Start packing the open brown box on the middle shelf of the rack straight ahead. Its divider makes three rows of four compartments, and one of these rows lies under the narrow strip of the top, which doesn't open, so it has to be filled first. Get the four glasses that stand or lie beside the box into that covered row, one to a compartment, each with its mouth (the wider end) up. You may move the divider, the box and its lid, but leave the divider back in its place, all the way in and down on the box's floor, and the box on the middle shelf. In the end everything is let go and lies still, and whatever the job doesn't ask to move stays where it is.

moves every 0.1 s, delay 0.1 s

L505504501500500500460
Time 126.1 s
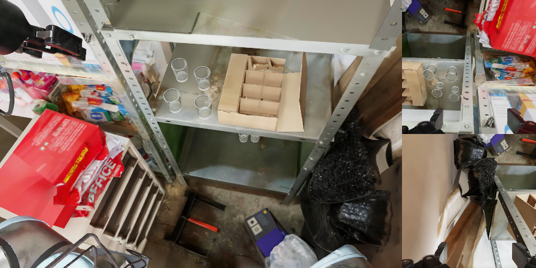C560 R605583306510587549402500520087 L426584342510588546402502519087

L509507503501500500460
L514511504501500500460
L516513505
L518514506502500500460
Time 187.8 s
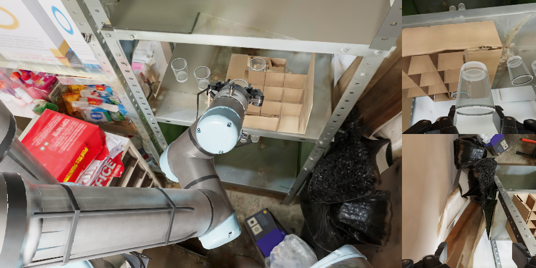C560 R605583306510587549402500520087 L512645367518558580404492527053

L511501499500498497490
L510500499500498497490
L510500499500498497490
L509500499500498498490
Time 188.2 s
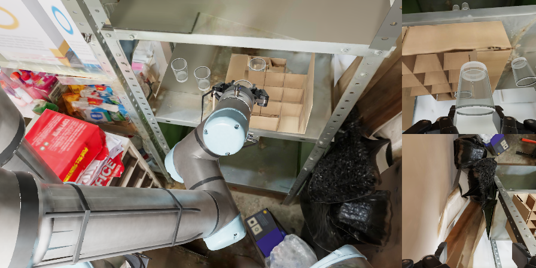C560 R605583306510587549402500520087 L514646367518558580403494526053

L508500499
L507500499500499498490
L507500500
L506500500
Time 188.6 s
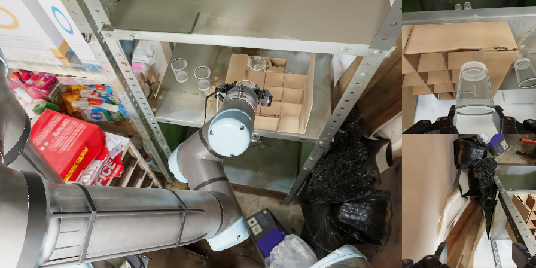C560 R605583306510587549402500520087 L516646367517558580403496524053

L506499500500499498490
L505499500
L505499500
L505499499
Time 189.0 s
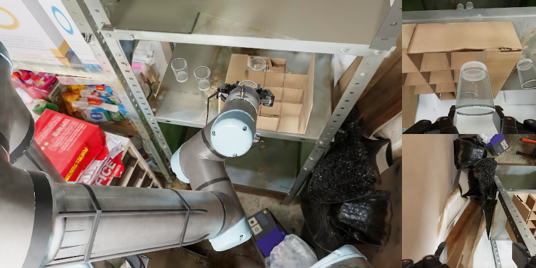C560 R605583306510587549402500520087 L517646367518557580403497524053

L505500499500499499490
L505500499
L505500500500499498490
L505500500
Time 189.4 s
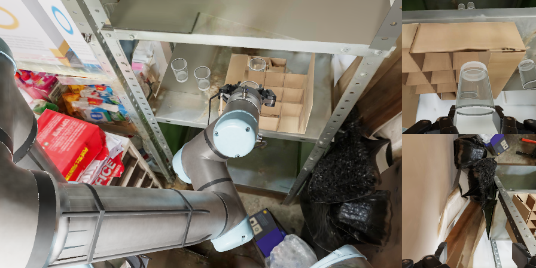C560 R605583306510587549402500520087 L518647366518557580403498523053

L504499500
L505499500
L504499500
L503499500
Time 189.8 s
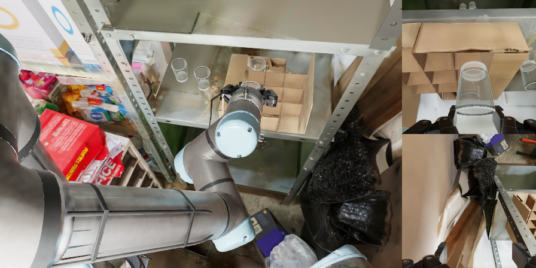C560 R605583306510587549402500520087 L519647366518557580403498523053

L502498500
L501498500
L501498500
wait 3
L500505500500499499490
L500511500
L499517500
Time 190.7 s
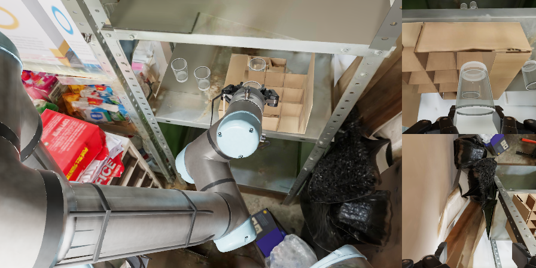C560 R605583306510587549402500520087 L520647366518557580403499522053

L499520499
L499517499
L499517499
L499516500
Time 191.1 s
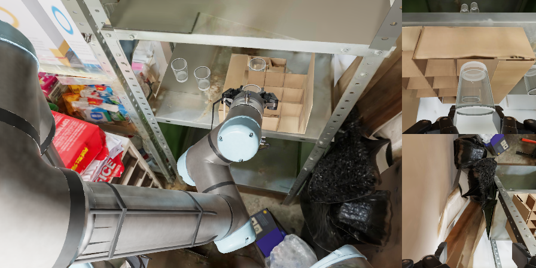C560 R605583306510587549402500520087 L520651366518557580402500522053

L499516500
L499516500
L499516500
L499515500
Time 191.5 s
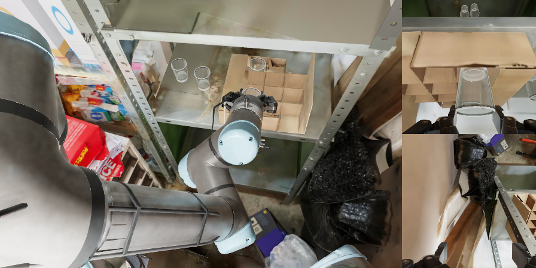C560 R605583306510587549402500520087 L520654366518557580402500522053

L499514500
L499512500
L499511500
L499510500
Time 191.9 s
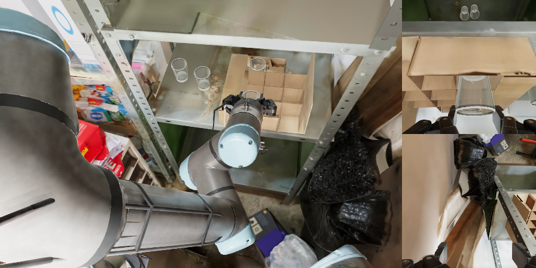C560 R605583306510587549402500520087 L520658366518557580402500522053

L499509500
L499508500
L498508500
L498507500
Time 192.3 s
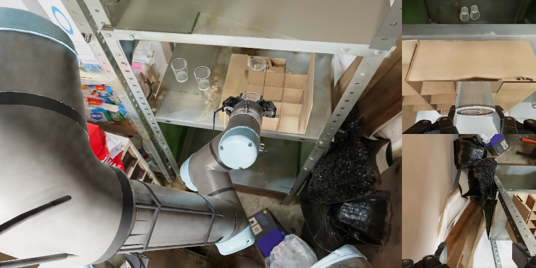C560 R605583306510587549402500520087 L520660366518557580402500522053

L498507500
L499506500
L499506500
L499505500
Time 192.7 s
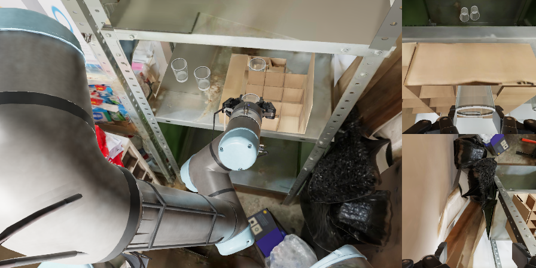C560 R605583306510587549402500520087 L520661366518557580402500522053

L499505500
L499505500
L499505500
L499505500
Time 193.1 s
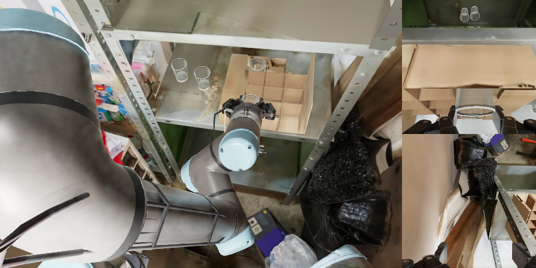C560 R605583306510587549402500520087 L520662366518557580402500522053

L499505500
L499505500
L499505500
L499504500500500500514
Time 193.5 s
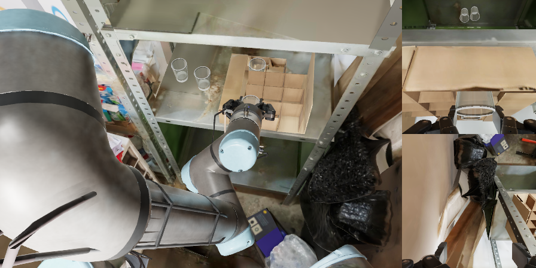C560 R605583306510587549402500520087 L520663366518557580402500522053

L499503500500500500512
L498502500500500500512
L498502500500500500512
L498501500499500500511
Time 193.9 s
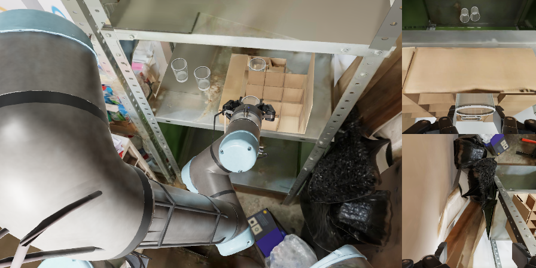C560 R605583306510587549402500520087 L520663366518557580402500522065

hold
hold
hold
hold
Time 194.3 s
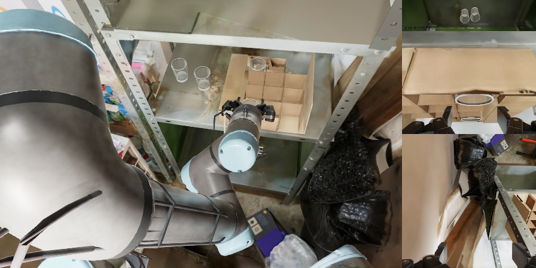C560 R605583306510587549402500520087 L520664366518557580402500522065

hold
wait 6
L500495498
L500489496
L497485497501500500515
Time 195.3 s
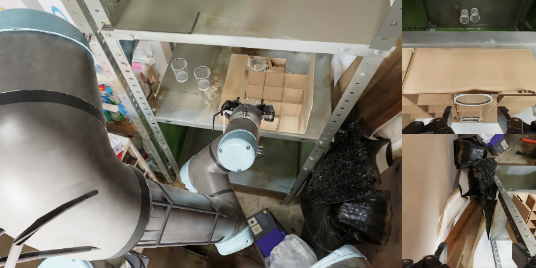C560 R605583306510587549402500520087 L519663366518558580402500522065

L494483498501500500515
L490487503501500500515
L486491507501500500515
L483496510
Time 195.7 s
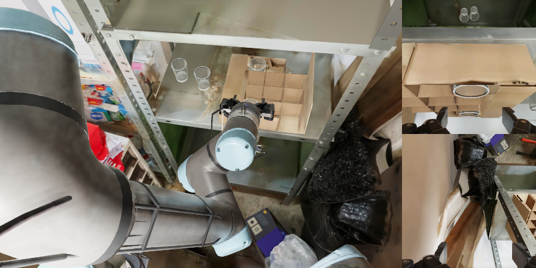C560 R605583306510587549402500520087 L518660366518557580402500522078

L481498512
L480500513501500500500
L480500514
L480501514502500500500
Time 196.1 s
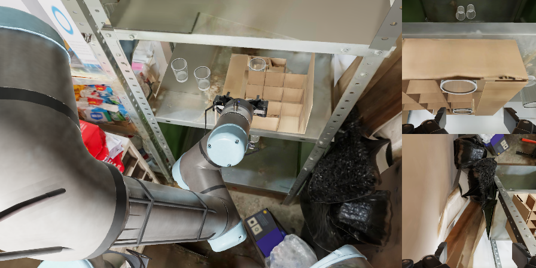C560 R605583306510587549402500520087 L513659369518556581402500522080

L482502513
L482502513
L482503513
L481503514501499500500
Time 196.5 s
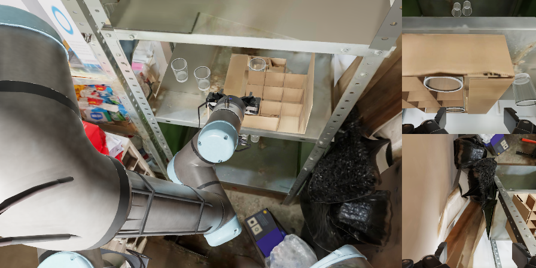C560 R605583306510587549402500520087 L508659372518555581402500522080

L480503514
L480503514
L480503514501500500500
L480503514
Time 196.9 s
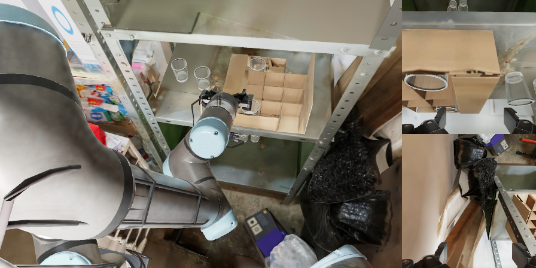C560 R605583306510587549402500520087 L504660375517555582402500521080

L482502513501500499500
L482502513
L482502513501500500500
L481503514
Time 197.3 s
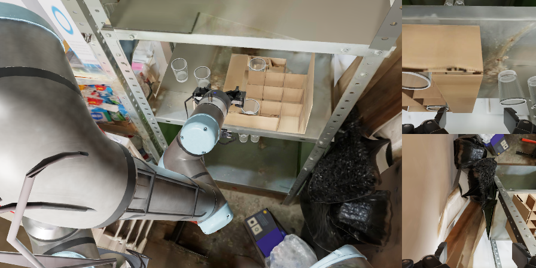C560 R605583306510587549402500520087 L500660378518554582402500521080

L480503514502500500500
L480503514
L480503514
L480503514
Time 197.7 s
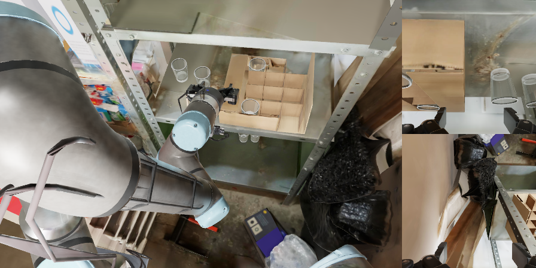C560 R605583306510587549402500520087 L494660382518553583402500521080

L482503513
L483502513501500500500
L485502512
L486502511
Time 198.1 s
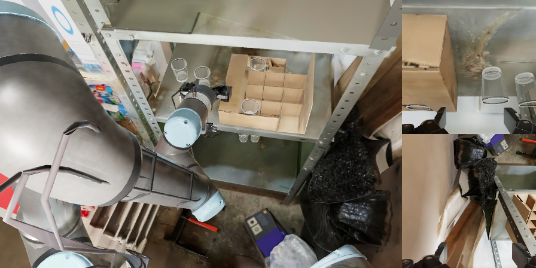C560 R605583306510587549402500520087 L490661385518552583402500521080

L487502510
L488502509
L489501508501499500500
L490501508
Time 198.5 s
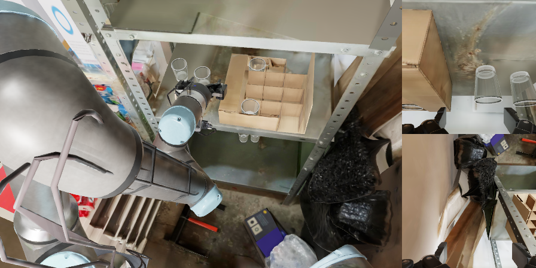C560 R605583306510587549402500520087 L487661387518552584402500521080

L491501507
L493501506
L493501506
L494501505
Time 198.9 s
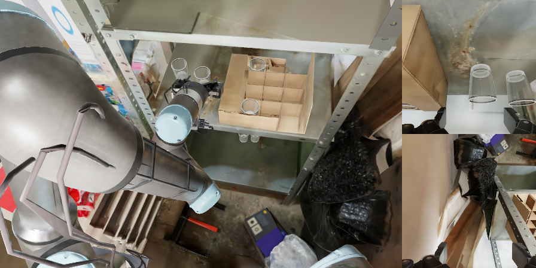C560 R605583306510587549402500520087 L484661389517551584402500520080

L495501505
L495501504
L496501504
L496501503
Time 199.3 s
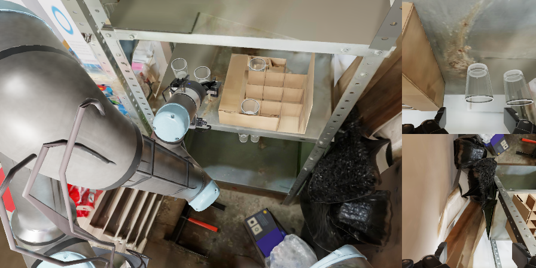C560 R605583306510587549402500520087 L483661390517551584402500520080

L497501503
L497501503
L497501503
L497501503
